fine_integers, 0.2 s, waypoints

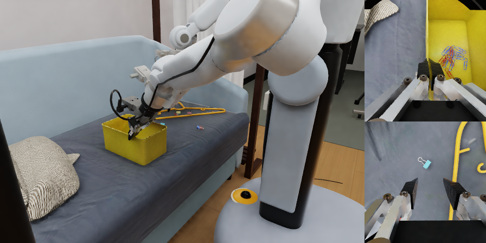R 524 -8 76, 10 18 -98, 77 -64 -4, 42. L 430 307 88, 59 -1 -81, -2 -100 0, 3. Camera -156 846 484, 53 -75 -40, -82 -58 0
52395,-822,7569,-27258,-12772,-2526,4211,43046,30731,8813,29805,-357,9704,252

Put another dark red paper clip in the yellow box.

54474,-7091,5680,-27655,-13276,-1757,4325,43072,30758,8840,29805,-353,9714,0
